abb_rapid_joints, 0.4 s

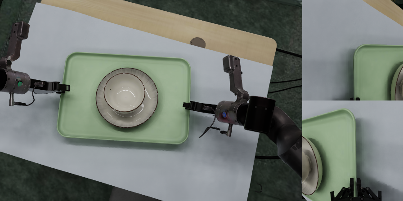R joints 46 22 -78 -68 112 36 -19, 431 45 55, 13 59 -80, 17 -80 -57, 6. L joints -7 59 20 -67 -78 59 -17, 376 421 58, 27 -44 -86, 19 -85 49, 6. Camera 151 82 1076, 25 7 -96, 27 -96 0
T_ROB_R: MoveAbsJ [46.3,21.8,-78.0,-67.9,111.5,35.6,-19.0], vmax, fine, tool0;
T_ROB_R: g_MoveTo 6.0;
T_ROB_L: MoveAbsJ [-6.6,58.6,20.1,-66.6,-77.9,59.5,-16.7], vmax, fine, tool0;
T_ROB_L: g_MoveTo 5.6;

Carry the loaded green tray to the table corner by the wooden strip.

T_ROB_R: MoveAbsJ [45.8,25.4,-77.1,-70.4,112.0,35.0,-18.4], vmax, fine, tool0;
T_ROB_R: g_MoveTo 0.0;
T_ROB_L: MoveAbsJ [-12.2,58.2,26.7,-66.8,-81.5,58.6,-14.1], vmax, fine, tool0;
T_ROB_L: g_MoveTo 0.0;
